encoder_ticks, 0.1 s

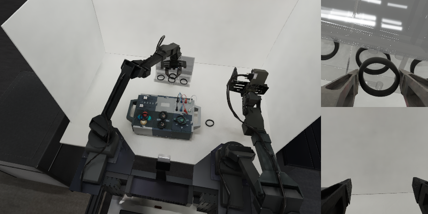R joints 1 -55 67 1 -12 1, 293 -285 373, 100 4 -3, 4 -100 -6, 67. L joints -28 50 -38 0 77 -37, 497 30 87, 0 -1 -100, 14 -99 1, 43. Camera -340 -30 976, 55 9 -83, 16 -99 0
2063,1427,2815,2063,1913,2064,67,1728,2623,1616,2045,2920,1628,43

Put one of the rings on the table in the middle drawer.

2063,1427,2815,2063,1913,2064,67,1730,2632,1621,2044,2914,1630,24
